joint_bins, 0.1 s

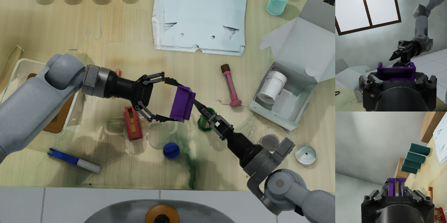R joints -34 22 -48 112 130 13 -29, 458 -80 231, 70 72 1, 19 -18 -97, 29. L joints 11 -53 43 -69 -53 -25 68, 461 -42 218, -20 -97 -13, -95 23 -22, 84. Camera 91 -19 1251, 32 1 -95, 3 -100 0

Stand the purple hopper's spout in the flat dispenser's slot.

126 123 127 129 127 128 124 76 123 130 130 125 139 129 127 106
